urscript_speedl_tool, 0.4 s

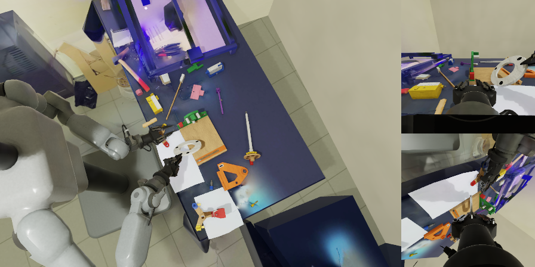R -87 1222 212, 41 64 65, -27 -60 75, 8. L -137 1298 359, 85 29 45, 47 0 -89, 27. Camera 1344, 0 97 25, 100 0 0

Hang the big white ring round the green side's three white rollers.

speedl(in_tool([-0.041, 0.090, 0.051, 0.36, 0.13, -0.36]), a=5) # right
rq_move(255) # right
speedl(in_tool([0.000, 0.000, 0.000, 0.00, 0.00, 0.00]), a=5) # left
rq_move(180) # left
